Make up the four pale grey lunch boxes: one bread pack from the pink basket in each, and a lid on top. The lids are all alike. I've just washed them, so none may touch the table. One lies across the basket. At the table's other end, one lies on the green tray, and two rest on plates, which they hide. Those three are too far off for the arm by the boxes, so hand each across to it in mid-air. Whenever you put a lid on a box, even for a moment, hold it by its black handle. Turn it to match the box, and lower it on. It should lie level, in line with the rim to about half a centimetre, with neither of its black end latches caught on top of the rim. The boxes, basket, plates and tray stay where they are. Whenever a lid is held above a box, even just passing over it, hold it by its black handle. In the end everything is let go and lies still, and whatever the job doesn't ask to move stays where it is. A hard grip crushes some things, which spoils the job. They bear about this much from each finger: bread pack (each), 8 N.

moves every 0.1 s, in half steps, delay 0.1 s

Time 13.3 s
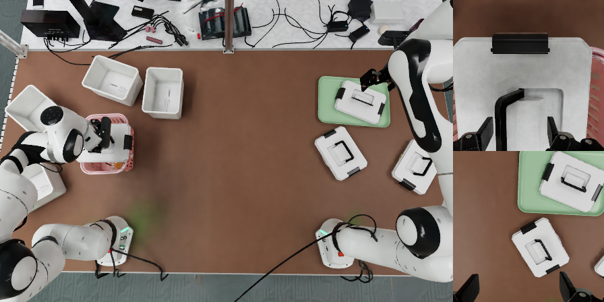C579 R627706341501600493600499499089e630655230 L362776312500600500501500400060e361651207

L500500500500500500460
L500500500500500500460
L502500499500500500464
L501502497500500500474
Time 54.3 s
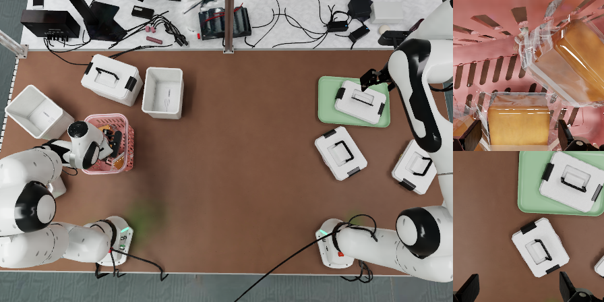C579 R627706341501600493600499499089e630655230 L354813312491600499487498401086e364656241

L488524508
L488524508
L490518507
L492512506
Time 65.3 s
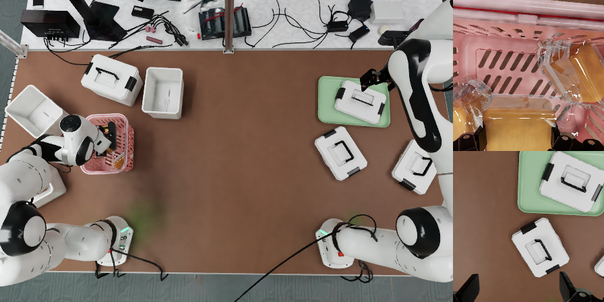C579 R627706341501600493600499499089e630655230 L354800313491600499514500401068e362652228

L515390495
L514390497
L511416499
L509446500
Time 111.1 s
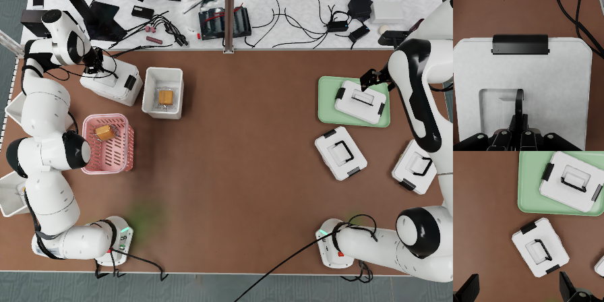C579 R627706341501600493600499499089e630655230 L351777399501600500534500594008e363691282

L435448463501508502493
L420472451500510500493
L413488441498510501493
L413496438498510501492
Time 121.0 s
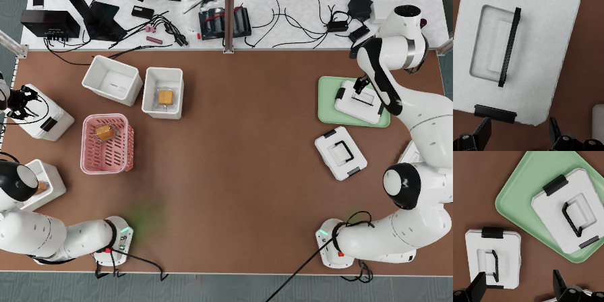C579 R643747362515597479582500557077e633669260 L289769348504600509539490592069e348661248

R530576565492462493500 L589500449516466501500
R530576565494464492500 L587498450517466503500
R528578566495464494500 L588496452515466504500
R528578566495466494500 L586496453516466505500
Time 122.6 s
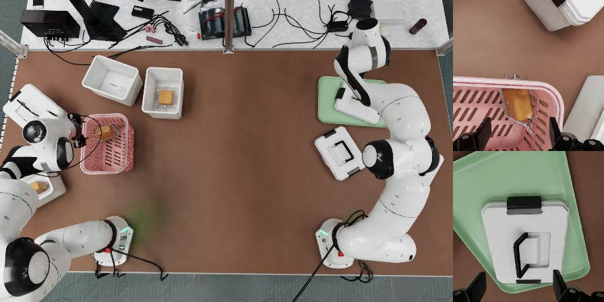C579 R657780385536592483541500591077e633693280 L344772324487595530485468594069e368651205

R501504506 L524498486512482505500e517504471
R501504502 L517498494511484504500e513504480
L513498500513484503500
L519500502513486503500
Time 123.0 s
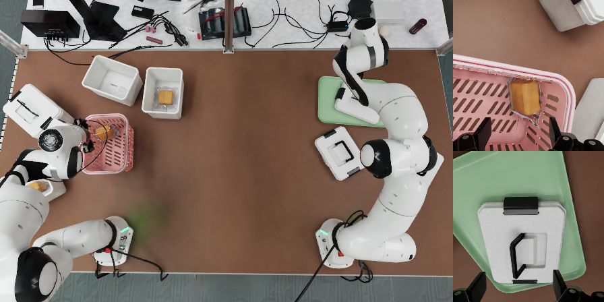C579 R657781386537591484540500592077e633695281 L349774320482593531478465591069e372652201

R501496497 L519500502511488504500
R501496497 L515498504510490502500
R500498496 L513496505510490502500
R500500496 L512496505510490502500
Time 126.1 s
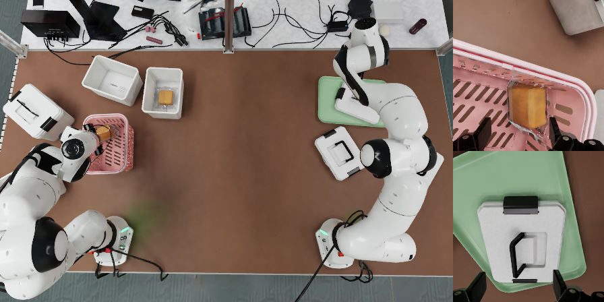C579 R657780386537591483540500592077e633695281 L349789321474590535473458587069e376652219

L503532537501498493500
L503526537503498492500
L503522537503498492500
L503520537503498492500
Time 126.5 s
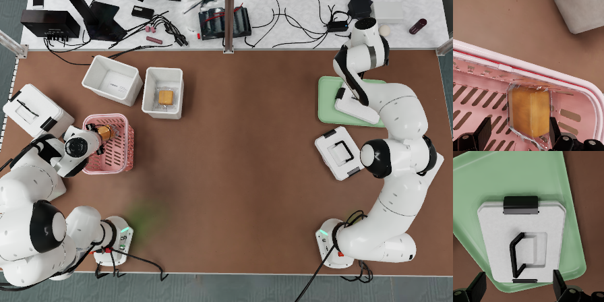C579 R657780386537591483540500592077e633695281 L347795322474590534473459587069e372653228

L503516538505498491500
L503514541505496491500e488510544
L502508544505496491500e525514546
L503512543505494493500e563520551
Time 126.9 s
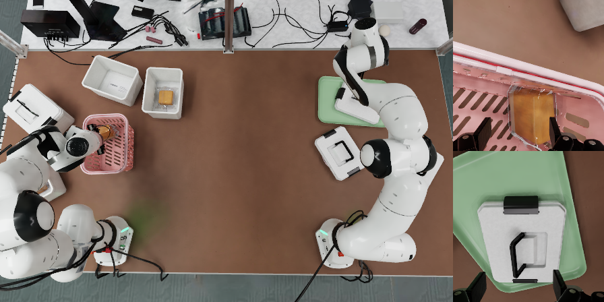C579 R657781386537591483540500592077e633695281 L346798323475591534474460588069e364653232

L504522536506494495500e597524561
L504530531504496498500e625528572
L500534531e644532578
L491550536504496503500e662544601
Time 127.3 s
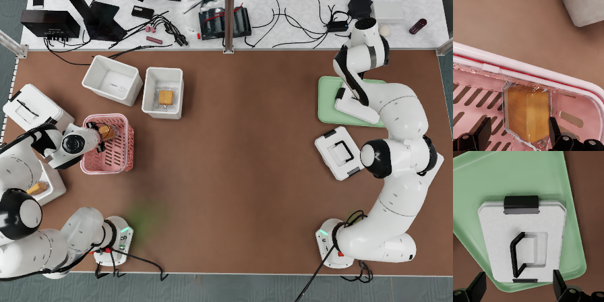C579 R657780386537591483540500592077e633695281 L347799326479592534472461588069e358654233

L485568541504496503500e675558623
L479584544506496504500e683572644
L471598550506494504500e689586661
L462588550506494508500e690582649
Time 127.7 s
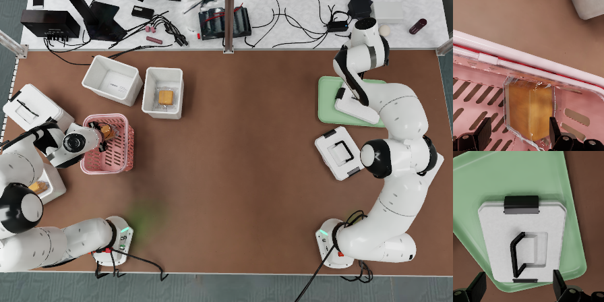C579 R657780386537591483540500592077e633695281 L349802326483593533471463588069e357655237

L448566557508494516500e689576630
L434538566512498523500e682566602
L500500500500500500500
L500500500
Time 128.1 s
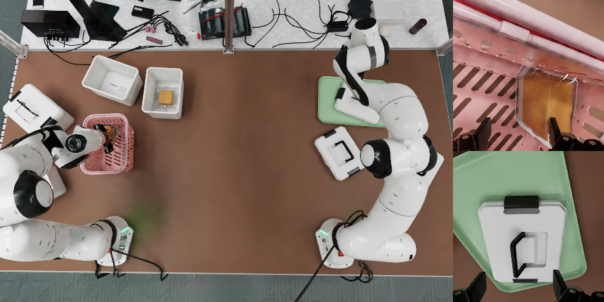C579 R657780386537591483540500592077e633695281 L353809325489594531466467588069e360658245

hold
hold
hold
hold
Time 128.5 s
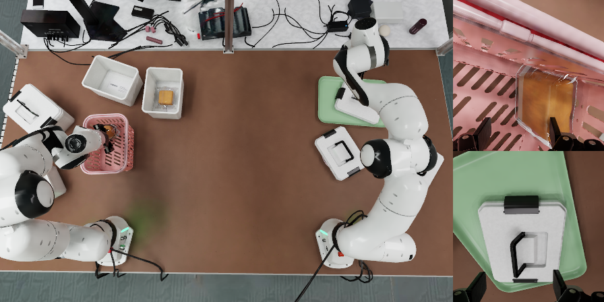C579 R657780386537591483540500592077e633695281 L353808326489594531465467588069e361658245

hold
hold
hold
hold
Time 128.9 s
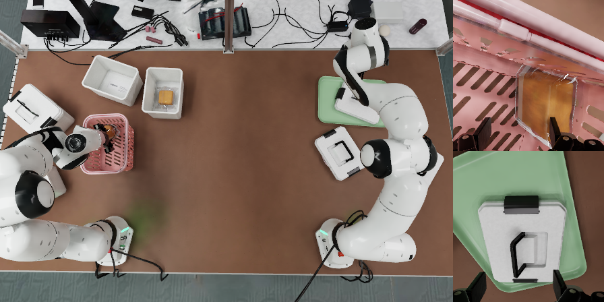C579 R657780386537591483540500592077e633695281 L353808326489594531465467588069e361658245

hold
L498488496
L500476496
L499460494
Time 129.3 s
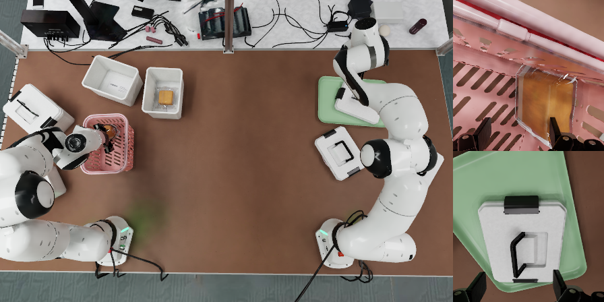C579 R657780386537591483540500592077e633695281 L353808326489594531465467588069e361657244

L497448490
L493428486
L490412480
L492398475
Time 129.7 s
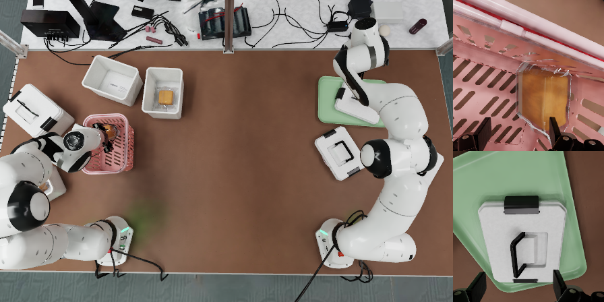C579 R657780386537591483540500592077e633695281 L354804325489595530465468588069e361655239

L492390470
L497386470
L499386471
L502386472
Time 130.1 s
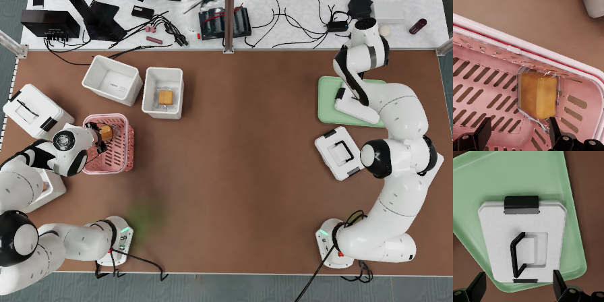C579 R657780386537591483540500592077e633695281 L353790321488595529466469589069e359651219

L500388473
L497416481
L497444490
L496470497
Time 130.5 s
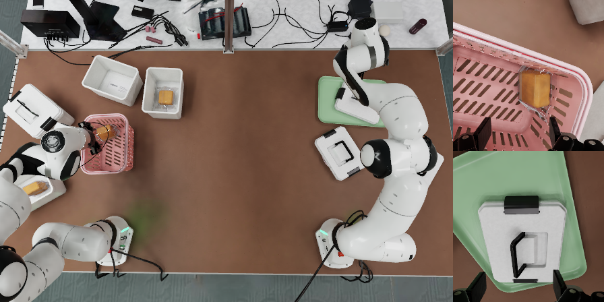C579 R657780386537591483540500592077e633695281 L354777318488595529466468589069e356652201

L496486502
L495490507
L495492507
L495492509
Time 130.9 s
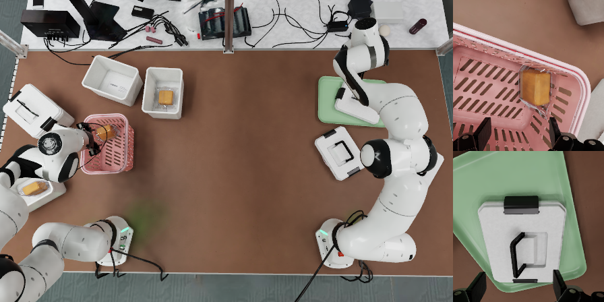C579 R657780386537591483540500592077e633695281 L354775316489595530466468588069e355653197

L495492509
L495492509
L496494506
L497498504
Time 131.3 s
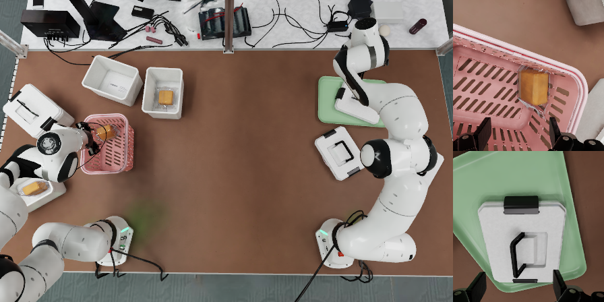C579 R657780386537591483540500592077e633695281 L353774317489594531465467588069e355653197

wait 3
L498502501501502502500e501500502
L498500501501504502500e501500502
L498500501499508503500e501500502
L498500501500512504500e503500501
L498500501498516505500e503500501
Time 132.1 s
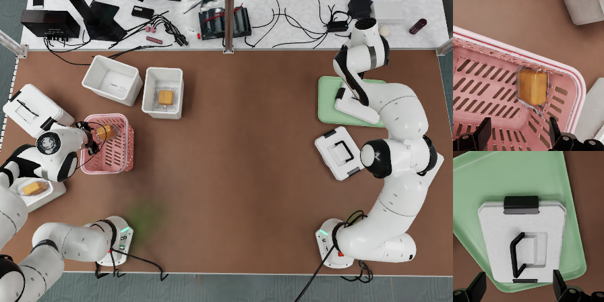C579 R657780386537591483540500592077e633695281 L353774317489594531467467588069e355653197

L498500501499520507500e504500500
L498500501499524507500e504500500
L498500501498528510500e506500499
L498500501498532510500e508500498
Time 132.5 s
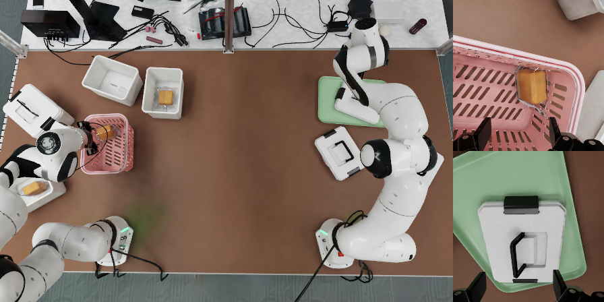C579 R657780386537591483540500592077e633695281 L353774317489594531476467591069e355653197

L498500501499536512500e511500499
L498500501499540512500e513500498
L498500501500542513500e514498497
L498500501500544513500e516498496
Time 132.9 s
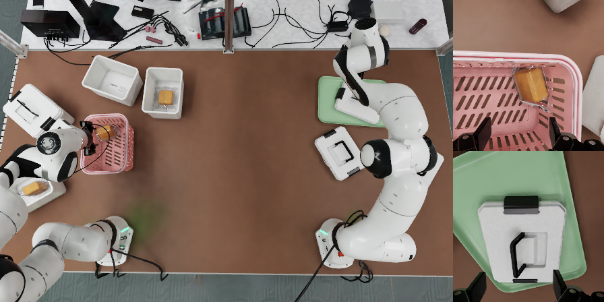C579 R657780386537591483540500592077e633695281 L353774317489594531495468595069e355653197

L498502501500546513500e516498496
L498502501500550513500e516498496
L499504498499552516500e519498497
L499504498499554516500e519500497
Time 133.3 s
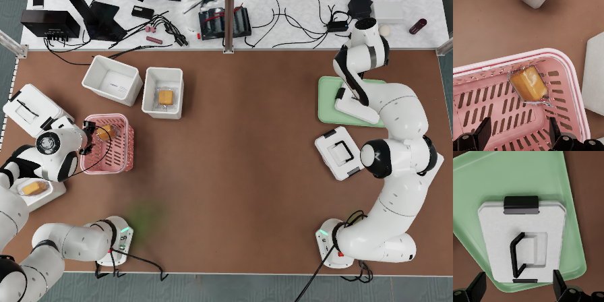C579 R657780386537591483540500592077e633695281 L353773318489594532524471593069e356653197

L499506498500556518500e519500497
L499506498500558518500e519500497
L498506496500560518500e519500497
L498508496500560518500e519500497
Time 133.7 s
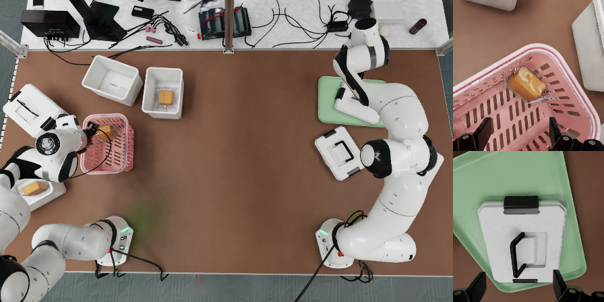C579 R657780386537591483540500592077e633695281 L353773318490594533553477582069e357653197

L498508496501562520500e519500497
L496506496499562521500e521500497
L496506496499562521500e521500497
L496506496500564522500e521500497
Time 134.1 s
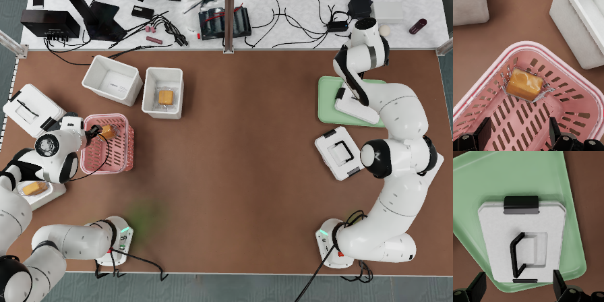C579 R657780386537591483540500592077e633695281 L352773318491593535579486560069e359652197

L496506496500564522500e521500497
L496508496500564522500e521500497
L496506496500564522500e521500497
L495506494498564523500e519500497
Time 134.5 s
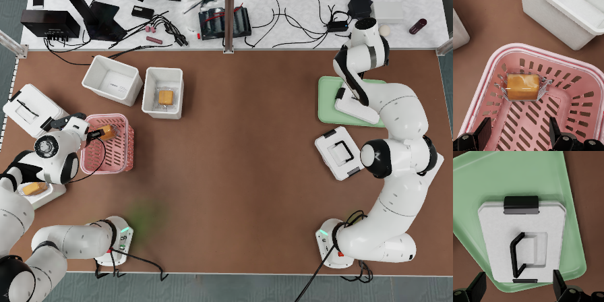C579 R657780386537591483540500592077e633695281 L352773318491593536595497530069e361652196

L493506495499562525500e519500497
L493506495499562525500e519500497
L493508495501562524500e521500497
L492508493500560522500e521500497
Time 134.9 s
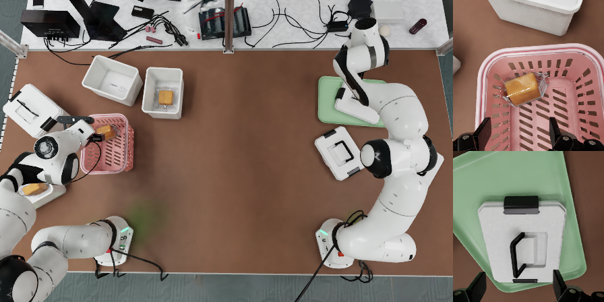C579 R657780386537591483540500592077e633695281 L351773319492593536599510497069e362652196

L491508491500560522500e521500497
L491508491498558523500e519500497
L491508491499556525500e519500497
L492506493500554522500e519500497
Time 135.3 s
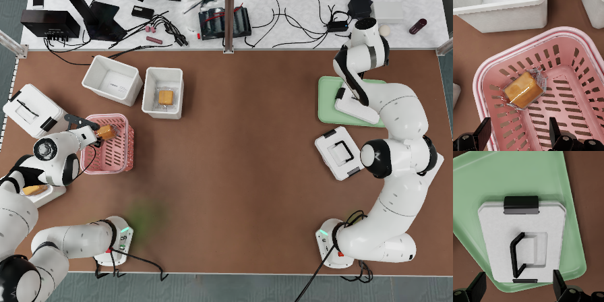C579 R657780386537591483540500592077e633695281 L351774318492593537593520469069e363652196

L489506492500552522500e519500497
L489508492500550522500e519500497
L488508490500548522500e519500497
L490508489499546521500e519502497
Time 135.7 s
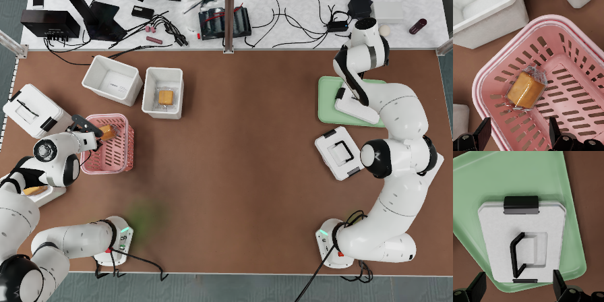C579 R657780386537591483540500592077e633695281 L350774319492592538575531441069e365652197

L490508489499544521500e519502497
L489506492500540518500e519502497
L489506492500536518500e516502496
L488506490501534515500e516502496
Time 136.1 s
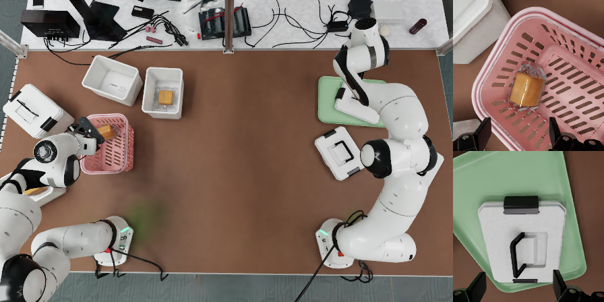C579 R657780386537591483540500592077e633695281 L350774318492592538556536425069e366652197

L488506490501530515500e516502496
L490508489500528513500e516502496
L490506489502524513500e514502497
L491506491501520511500e513502496
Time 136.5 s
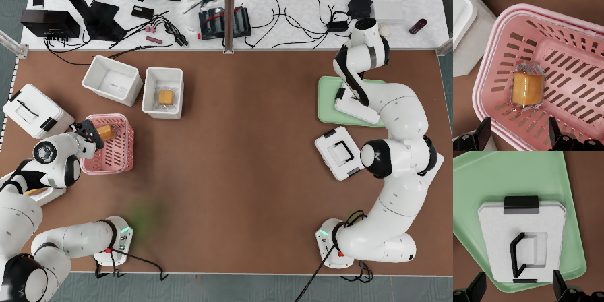C579 R657780386537591483540500592077e633695281 L349774318491592538539538416069e367652197

L490506489502514508500e513502496
L490506489501510506500e513502496
L491506491503506505500e512502496
L491506491e512502496
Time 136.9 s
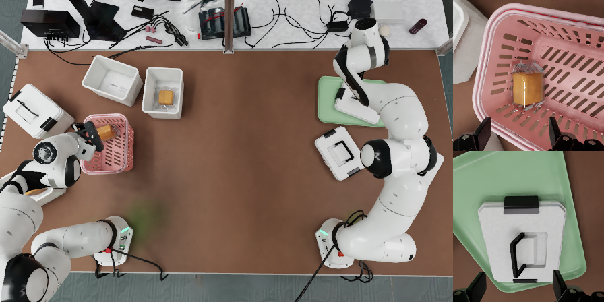C579 R657780386537591483540500592077e633695281 L349774318491592538531539413069e367652197

L491506491
L491506491
L491506491
L494504492
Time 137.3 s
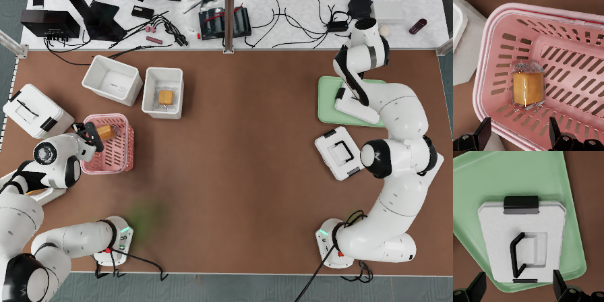C579 R657780386537591483540500592077e633695281 L349774318491592539529539413069e368652197

L496502493
L498500496
hold
hold
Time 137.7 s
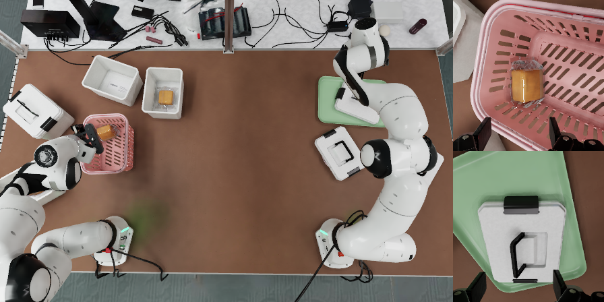C579 R657780386537591483540500592077e633695281 L348775317490591539529541413069e369652197

hold
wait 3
L500518509500502496500
L500538518503504492500
L498560528501504493500
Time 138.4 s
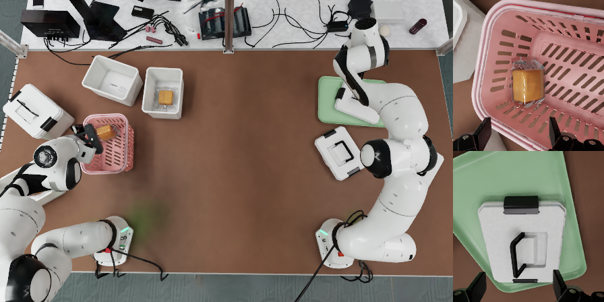C579 R657780386537591483540500592077e633695281 L347775317490591540529541414069e368652198

L499580534499502494500
L502592539496502496500
L498594546496502496500
L494588547
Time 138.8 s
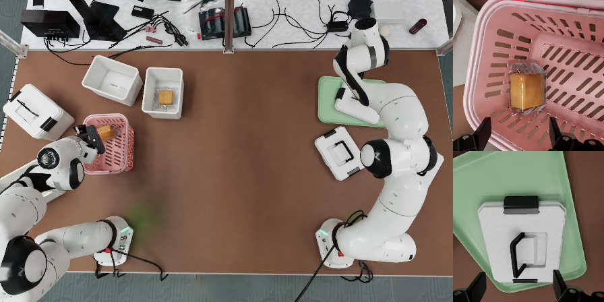C579 R657780386537591483540500592077e633695281 L347782319493590542529543414069e366651207

L494580547
L496572546
L497568544
L500550536
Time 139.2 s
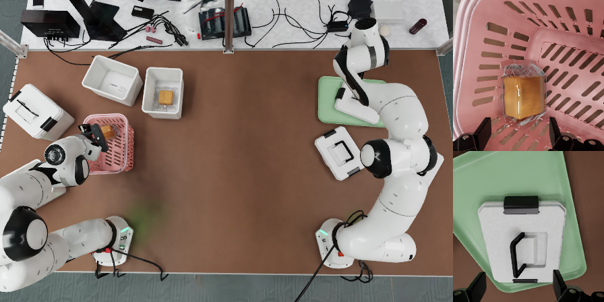C579 R657780386537591483540500592077e633695281 L346792323493591541529541414069e364652224

L503548532
L506544530
L509540531
L506534526
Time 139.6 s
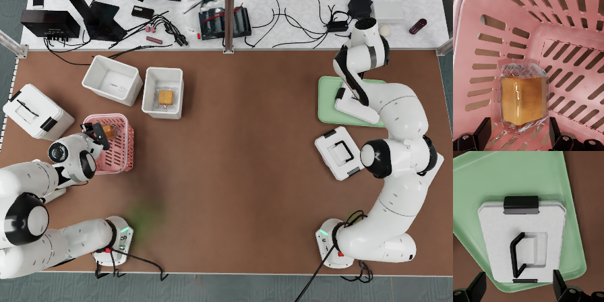C579 R657780386537591483540500592077e633695281 L345797326493591541529541414069e362653233

L503532525
L503532523
L501532524
L503532523
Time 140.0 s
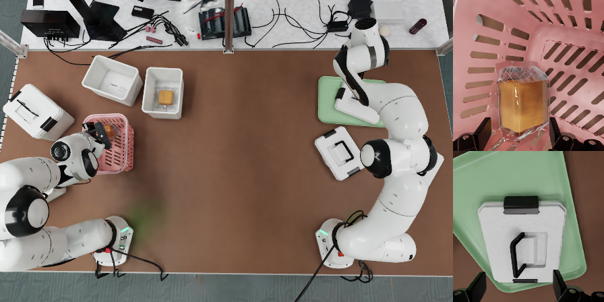C579 R657780386537591483540500592077e633695281 L346800327494591541529541414069e361655238

L503534523
L502530521
L502524517
L501520515
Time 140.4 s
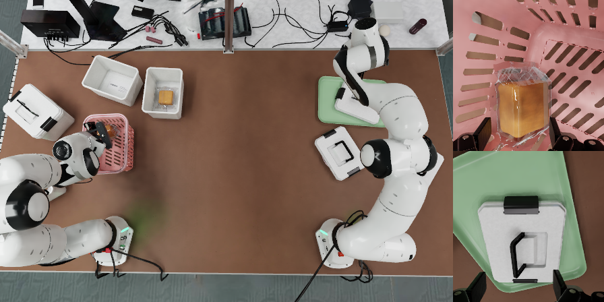C579 R657780386537591483540500592077e633695281 L346803329494591541529541414069e359656241

L503516514
L503514514
L502514513
L504512512
